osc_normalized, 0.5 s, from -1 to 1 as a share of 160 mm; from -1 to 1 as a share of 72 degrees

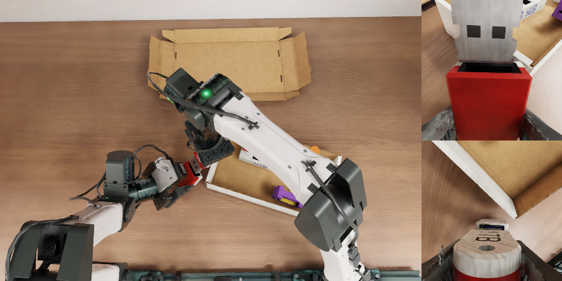R 284 47 148, -4 7 -100, -89 -45 1, 46. L 251 104 39, 35 -77 -53, -90 -43 3, 52. Camera 33 30 886, 35 1 -94, -1 -100 -1

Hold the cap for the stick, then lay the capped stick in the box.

[-0.015, 0.028, -0.049, -0.015, 0.014, 0.009, 0.25, -0.001, 0.001, 0.000, 0.000, 0.000, 0.000, 0.76]
